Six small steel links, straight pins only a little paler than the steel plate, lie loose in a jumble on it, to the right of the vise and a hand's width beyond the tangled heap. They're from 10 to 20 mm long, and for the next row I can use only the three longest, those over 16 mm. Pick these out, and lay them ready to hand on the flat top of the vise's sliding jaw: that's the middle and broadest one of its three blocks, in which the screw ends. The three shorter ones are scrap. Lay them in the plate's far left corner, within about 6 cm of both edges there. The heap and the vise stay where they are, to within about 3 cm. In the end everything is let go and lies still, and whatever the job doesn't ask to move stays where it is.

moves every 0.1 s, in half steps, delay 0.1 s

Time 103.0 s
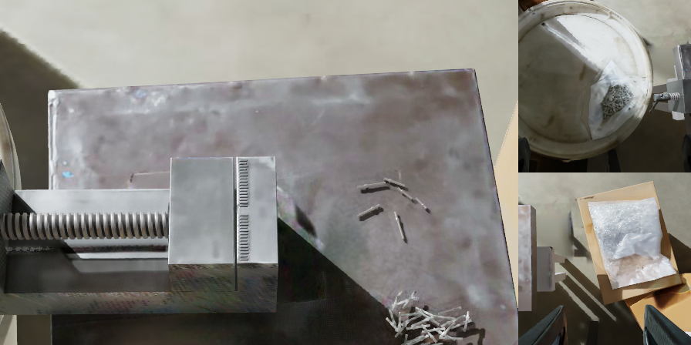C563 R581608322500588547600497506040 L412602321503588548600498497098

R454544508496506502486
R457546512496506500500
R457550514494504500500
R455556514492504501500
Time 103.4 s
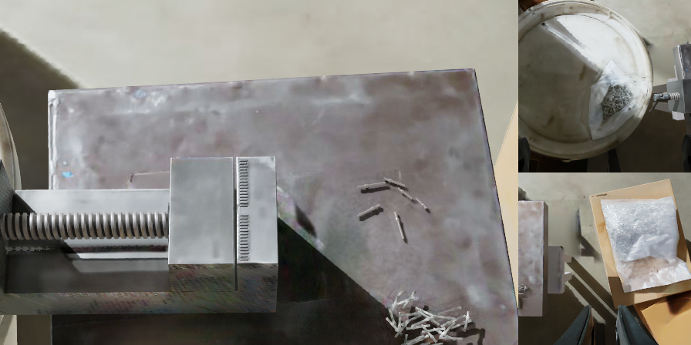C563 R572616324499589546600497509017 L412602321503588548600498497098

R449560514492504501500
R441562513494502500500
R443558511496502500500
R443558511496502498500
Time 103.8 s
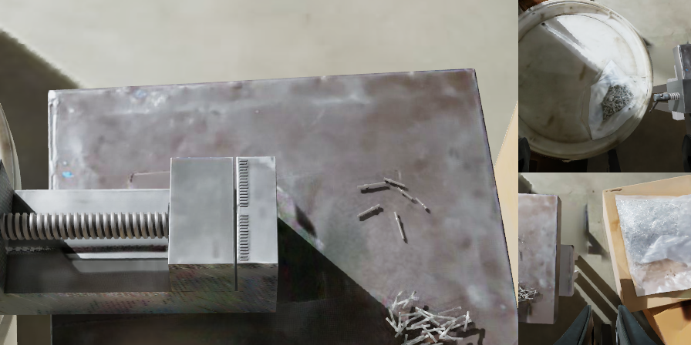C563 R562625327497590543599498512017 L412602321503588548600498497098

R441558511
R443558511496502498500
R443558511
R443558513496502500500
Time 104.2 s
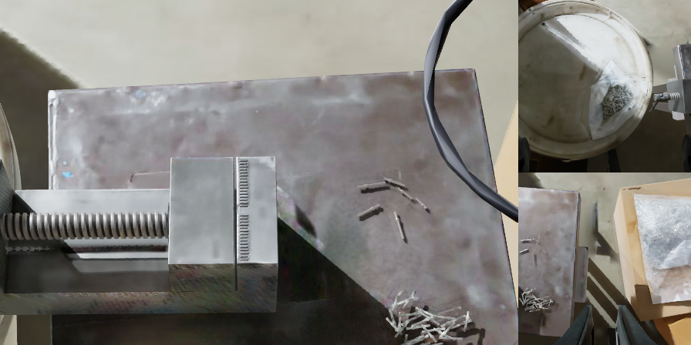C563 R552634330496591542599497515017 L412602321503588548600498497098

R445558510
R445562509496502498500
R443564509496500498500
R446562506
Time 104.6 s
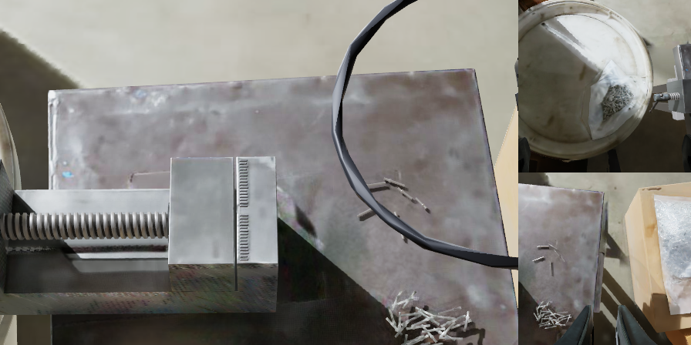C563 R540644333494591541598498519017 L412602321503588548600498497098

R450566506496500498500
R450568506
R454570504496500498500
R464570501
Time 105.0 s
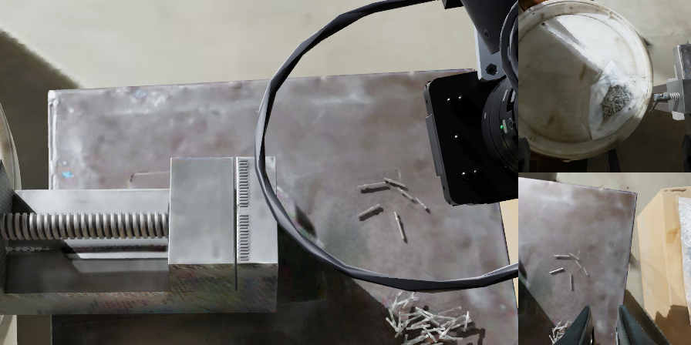C563 R532652335493591540598498521017 L412602321503588548600498497098

R472566500
R478558498
R486546495
R490538495
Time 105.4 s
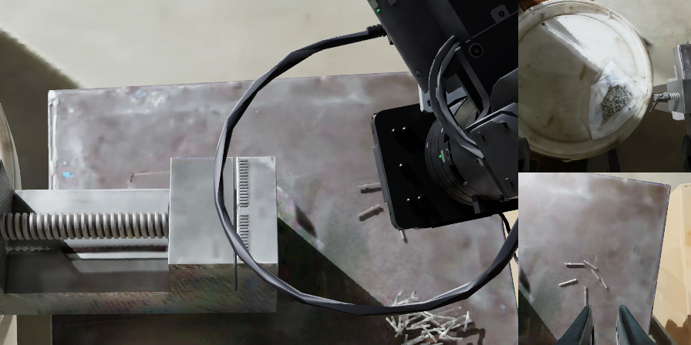C563 R526663336493592539597498522017 L412602321503588548600498497098

R494534496
R496534494
R498532494
R496530494
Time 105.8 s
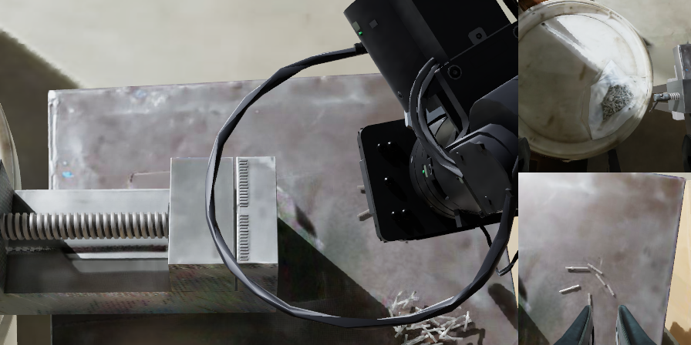C563 R526666336493592539598498522017 L412602321503588548600498497098

R496528494
R494522498500500500500
R494514502502500502500
R494510500
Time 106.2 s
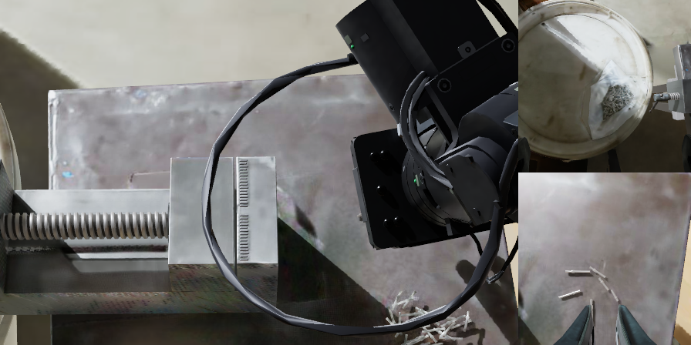C563 R525669336492591540598499522017 L412602321503588548600498497098

R498510496
R500512494
R500512494
R500512494
R500512494
R500512494
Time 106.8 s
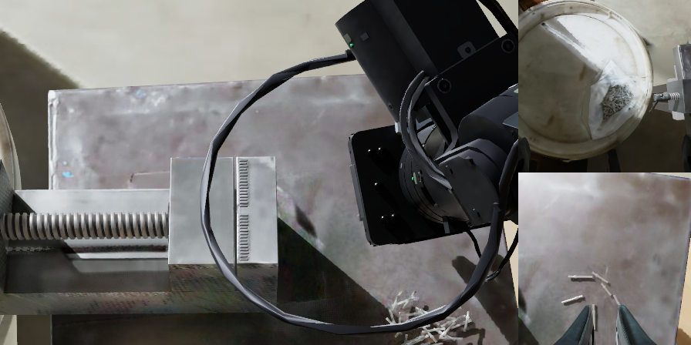C563 R524669337492591541598499522017 L412602321503588548600498497098

R500510494
R500506496
hold
hold
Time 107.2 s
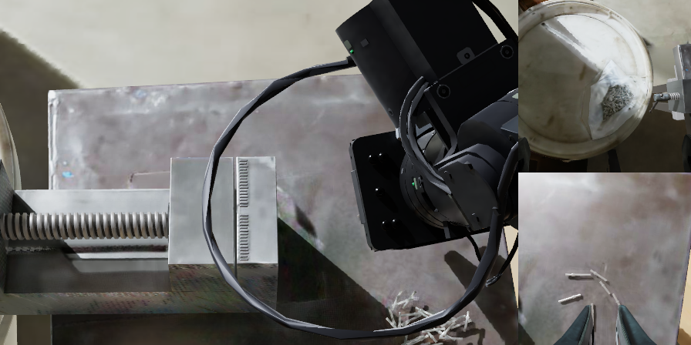C563 R524670336492591540598499522017 L412602321503588548600498497098

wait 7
R496506496
R494510495502502500500
R493510493
R498510494
R498510496
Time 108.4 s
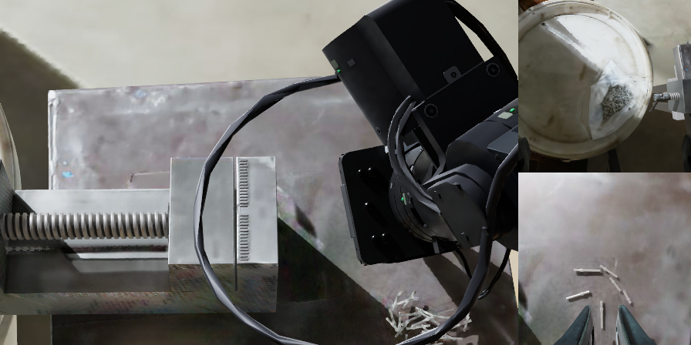C563 R523672335492591540597499522017 L412602321503588548600498497098

R500508496
R502510496
R502508500
R504508502
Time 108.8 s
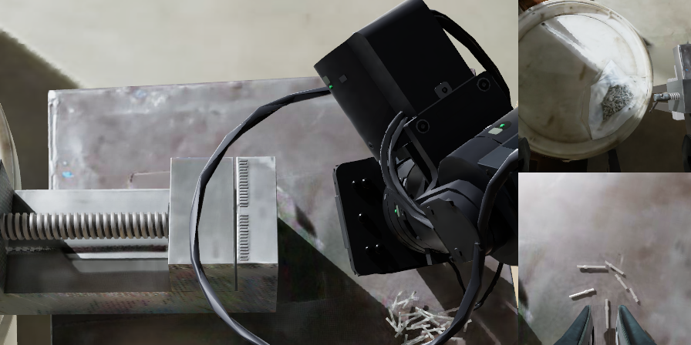C563 R522673334492591540598499522017 L412602321503588548600498497098

R506508504500500498500
R506504504
R506502504
R504500504
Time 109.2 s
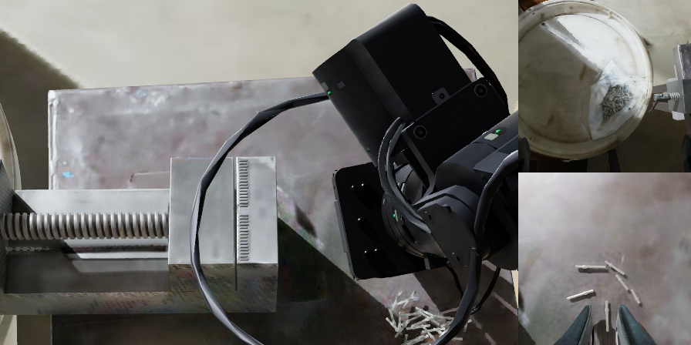C563 R522674334492591540598499522017 L412602321503588548600498497098

R504498504
R504498504
R504498504
R504498504
R504498504
R504498504
R504498504
R504498504
R504498502
hold
R504504500
R508508499502502498500
R508508497
R506510500
R504512500
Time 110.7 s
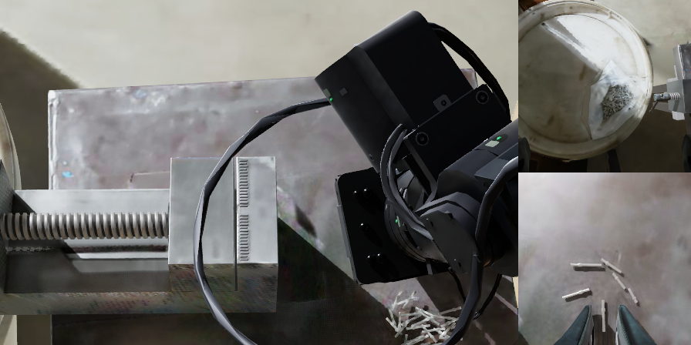C563 R523675334493591541598498522017 L412602321503588548600499497098

R500512498
R500512496498500500500
R502510496
R502512496
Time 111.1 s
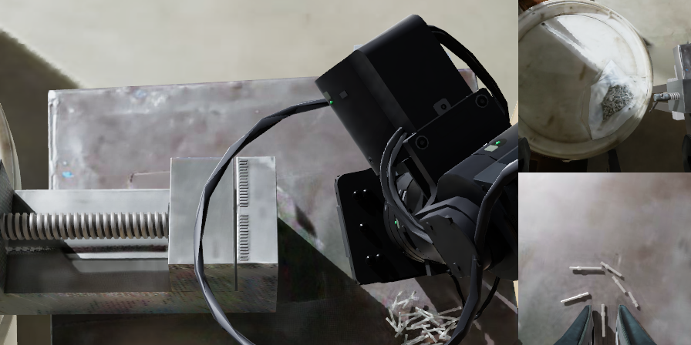C563 R523676334492591542598498522017 L412602321503588548600499497098

R502510494
R502510494
R502510494
R502510494
R504510494
R504510496
R504510494
R502510494
R502510494
R504510494
R504510494
R504510494496500500495
R504510494496500500495
R504510494496500498494
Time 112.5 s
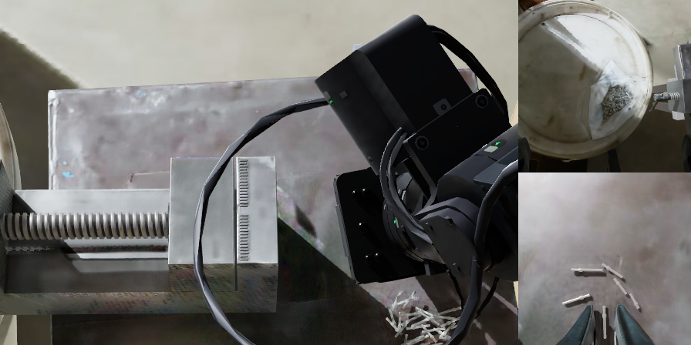C563 R522676335492590542598499522013 L412602321503588548600499497098

R501510492496500498495
R504510494496500498495
R505510494498500498495
R496486502502500502495
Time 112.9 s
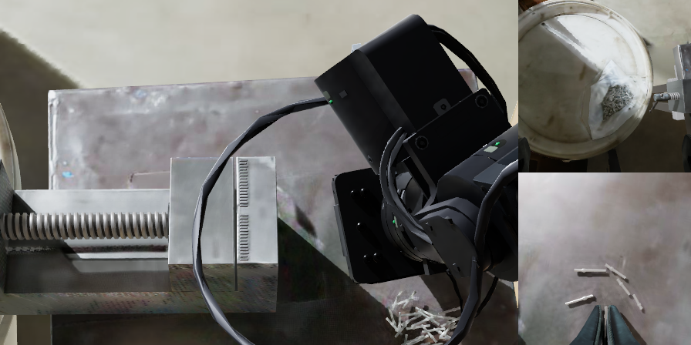C563 R522676335491590542598499522003 L412602321503588548600499497098

R489464509504500506500
R483440517509500511500
R476416526515498515500
R478386530517484515507
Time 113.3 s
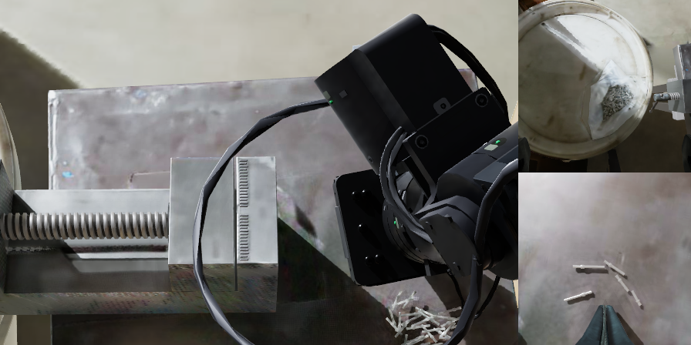C563 R522675334492591541598499522001 L412602321503588548600499497098

R484360529517470513500
R480350522515458509500
R471352516513450509500
R451388510511452507500
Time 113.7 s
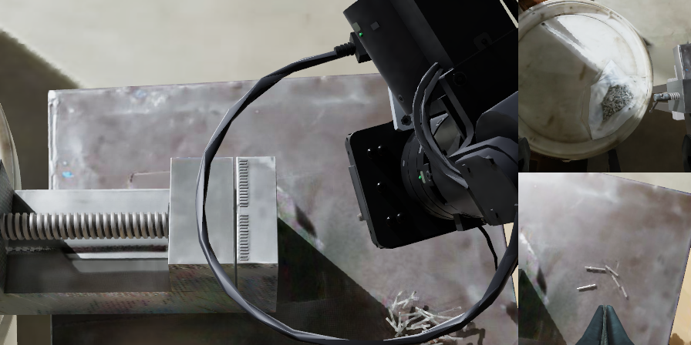C563 R522659336485590541593499536001 L412602321503588548600499497098

R442422505507456507500
R438448497502462504500
R435464493498464502500
R415466489500458502500
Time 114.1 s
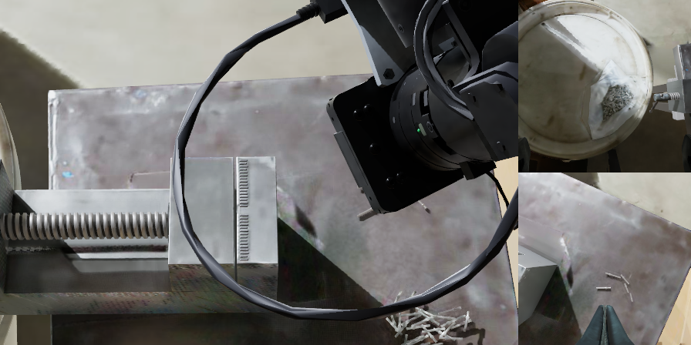C563 R517652336479590538586499550001 L412602321503588548600499497098

R403460488502454504500
R415456493505462508500
R415456493503460508500
R411458491502458506500
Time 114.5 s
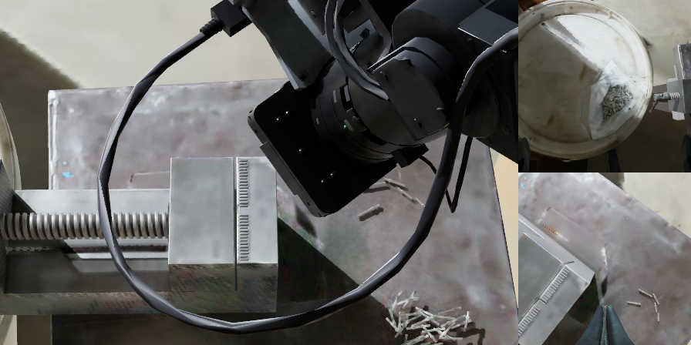C563 R506650335474591532575499566001 L412602321503588548600499497098

R419462492502464506500
R417474493505464510500
R421484496507468509500
R426488498507470509500
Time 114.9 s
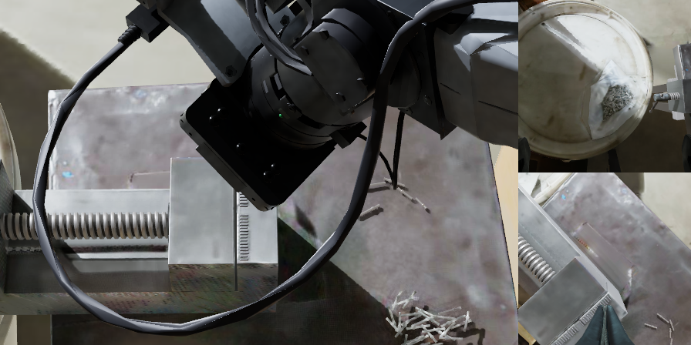C563 R496649334469591527564499577001 L412602321503588548600499497098

R447496494503480508500
R468498497502490506500
R480500498500494506500
R486504495
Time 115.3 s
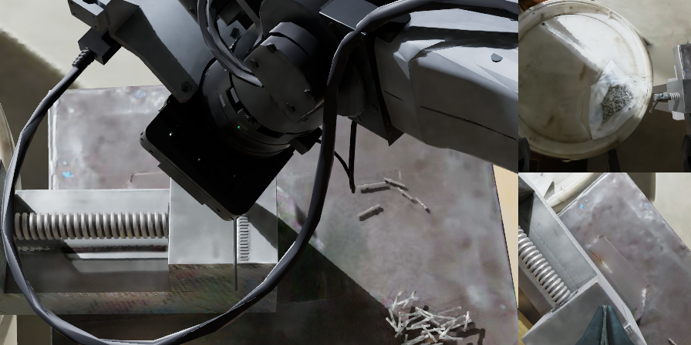C563 R490652334467591525558498582001 L412602321503588548600499497098

R489508491498496502500
R495514488
R495514488496498500500
R495514488
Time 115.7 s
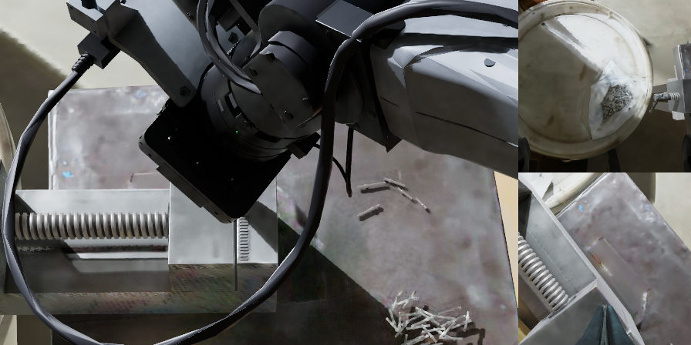C563 R490654334467591525558498582001 L412602321503588548600499497098

R495512490
R493508491
R491502493
R491496493
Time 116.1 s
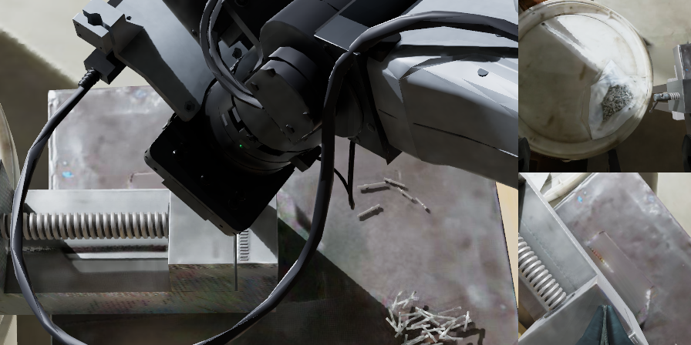C563 R491656334468591524558499582001 L412602321503588548600499497098

R490496495
R490496495
R490496495
R490496495
R490496495
R492496495
R491496493
R492496495
R494496496
R496496496
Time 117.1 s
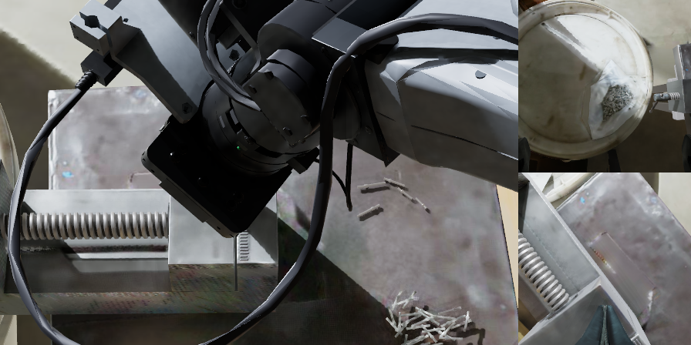C563 R490656333467591524557499582001 L412602321503588548600499497098

R496496496
R496496496
R496496496
R496496496
R496496496
R496496498
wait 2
